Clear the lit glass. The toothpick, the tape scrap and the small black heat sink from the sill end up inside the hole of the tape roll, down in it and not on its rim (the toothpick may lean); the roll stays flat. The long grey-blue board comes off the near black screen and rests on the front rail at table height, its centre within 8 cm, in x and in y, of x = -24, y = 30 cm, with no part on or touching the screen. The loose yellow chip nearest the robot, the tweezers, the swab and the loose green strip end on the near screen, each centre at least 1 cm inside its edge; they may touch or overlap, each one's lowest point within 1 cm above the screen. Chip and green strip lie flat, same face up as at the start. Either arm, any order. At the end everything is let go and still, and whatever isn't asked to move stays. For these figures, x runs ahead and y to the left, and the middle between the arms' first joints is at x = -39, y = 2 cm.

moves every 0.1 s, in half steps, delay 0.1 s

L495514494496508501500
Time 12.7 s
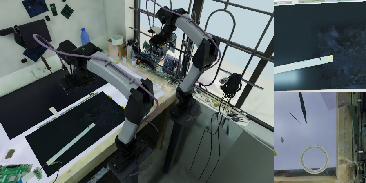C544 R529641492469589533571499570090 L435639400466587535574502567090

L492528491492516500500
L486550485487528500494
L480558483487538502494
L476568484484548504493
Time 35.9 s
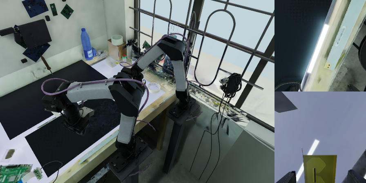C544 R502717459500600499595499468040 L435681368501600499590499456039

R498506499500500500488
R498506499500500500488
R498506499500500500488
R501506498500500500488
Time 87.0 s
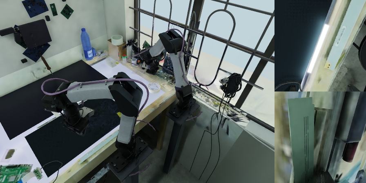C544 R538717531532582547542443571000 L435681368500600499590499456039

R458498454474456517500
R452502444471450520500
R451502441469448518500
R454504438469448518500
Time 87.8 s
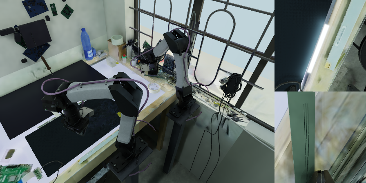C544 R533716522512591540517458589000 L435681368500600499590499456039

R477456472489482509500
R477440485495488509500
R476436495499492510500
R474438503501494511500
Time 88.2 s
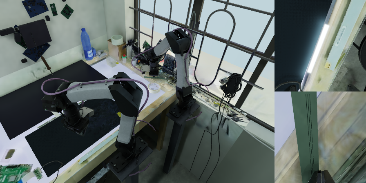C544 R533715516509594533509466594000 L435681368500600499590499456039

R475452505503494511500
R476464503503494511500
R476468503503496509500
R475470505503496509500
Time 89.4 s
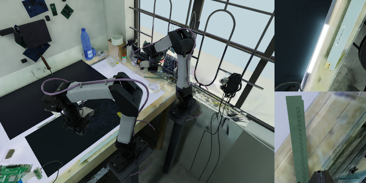C544 R529706517503594534509466594000 L435681368500600499590499456039

R503506497
R502506499
R502506499
R502506499
R502506499
R502504499
R502506499
R506504495492500500509
R508504494485500502509
R512502493474500504521
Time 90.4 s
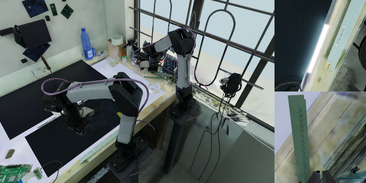C544 R530706517503594534508466594002 L435681368500600499590499456039

R517498493465500506515
R515498492471498506507
R514502483471498506511
R512504474467496505511
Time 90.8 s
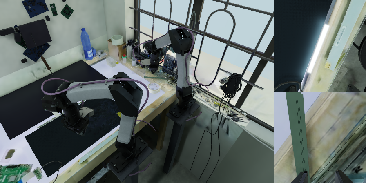C544 R531706518501598522510478597025 L435681368500600499590499456039

R510504480469496505509
R510502486475498505500
R509502484482498503500
R505502485487498500500
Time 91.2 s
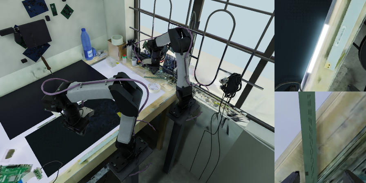C544 R532706517498599510509490599036 L435681368500600499590499456039

R502502488491498501500
R502502494
R501502496
hold
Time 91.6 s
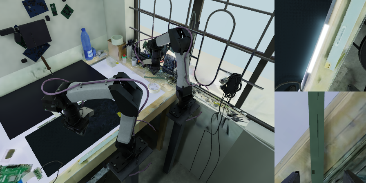C544 R532706515498600507508493599036 L435681368500600499590499456039

hold
hold
hold
hold
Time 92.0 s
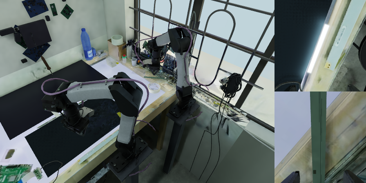C544 R533706515498600506508495600036 L435681368500600499590499456039

hold
R500512500499502498500
R500522500
R501536498495502496500
R500542500495500496500
R499544502
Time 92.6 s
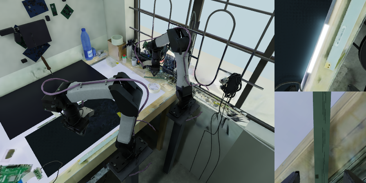C544 R533710514499600502508498600036 L435681368500600499590499456039

R499540504499500498500
R498530506
R499526502
R499520502501502498500
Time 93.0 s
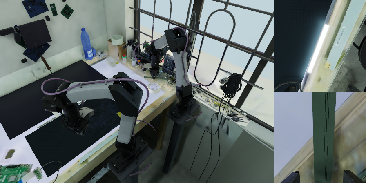C544 R533715515500600500508500600036 L435681368500600499590499456039

R501516498
R501512496
R501508498
R501508498501500498494
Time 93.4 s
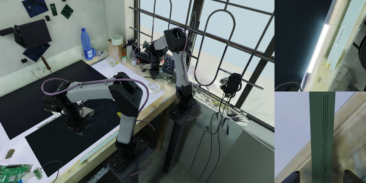C544 R533717515500600500508500600036 L435681368500600499590499456039

R501508498501500498494
R502508499501500498488
R503508497500502500488
R504508495500502500488
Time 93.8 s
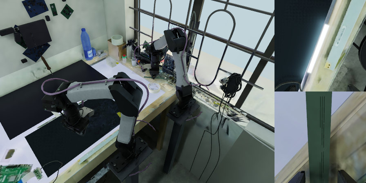C544 R533717515500600500508500600027 L435681368500600499590499456039

R504508495499500498489
R504506495499500498491
R503506497501500498492
R505506497499500498495
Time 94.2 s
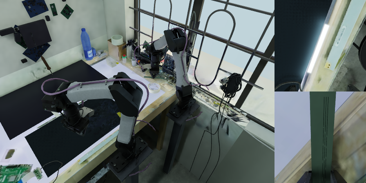C544 R533717515500600500508500600015 L435681368500600499590499456039

R506506495499500498495
R505500497499500498504
R505494497
R503478497
R503462497
R504446495
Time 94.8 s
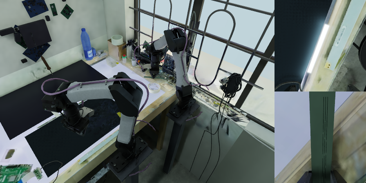C544 R533717515500600500509500600015 L435681368500600499590499456039

R502430499
R499426504
R495424509507500504500
R497434510507500504500
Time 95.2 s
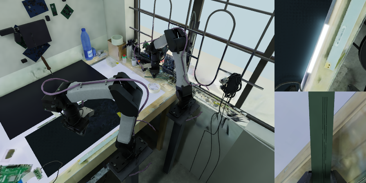C544 R533714513502600496509504600015 L435681368500600499590499456039

R497444510507500504500
R495452511508500502500
R495454511508498502500
R494454513510500503500
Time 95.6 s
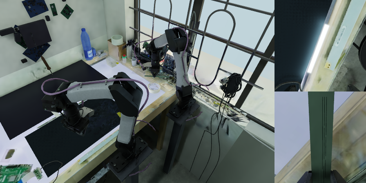C544 R534712513502600496509504600015 L435681368500600499590499456039

R495454515510500503500
R496460513510500503500
R497474510
R500492500
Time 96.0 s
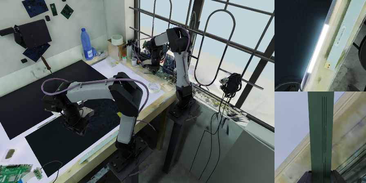C544 R533707515500600500509500600015 L435681368500600499590499456039

hold
R501504498
R500504500
hold
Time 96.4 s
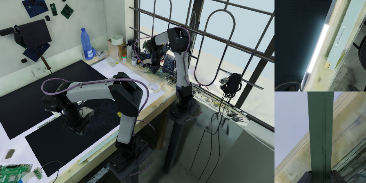C544 R533706515500600500509500600014 L435681368500600499590499456039

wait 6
R489500488
R476498476
R457492457
R443484441
R453480448
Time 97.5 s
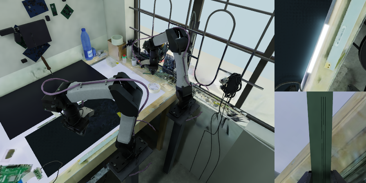C544 R529706512501600500508500600014 L435681368500600499590499456039

R456474447
R457474443
R452474433
R444478424
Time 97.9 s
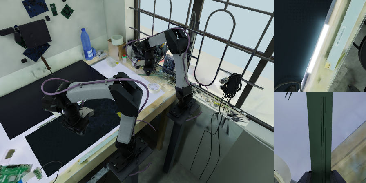C544 R519703504501600501507499600014 L435681368500600499590499456039

R444480424
R447482427498508499500
R466486448498508499500
R464488447498512501500
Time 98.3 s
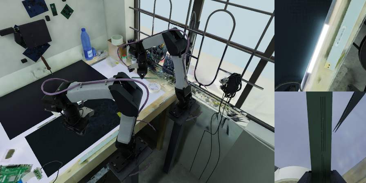C544 R509701493501600500506499600014 L435681368500600499590499456039

R456488445499514502500
R446488437501514502500
R453488448501510502500
R453490450501516502500
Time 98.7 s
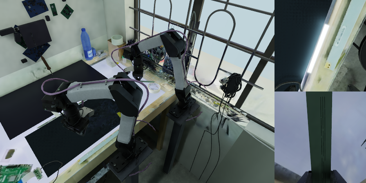C544 R502701484502600500510500600015 L435681368500600499590499456039

R451494449501520502500
R443498439499522502500
R455502449499518502500
R455510449498520499500
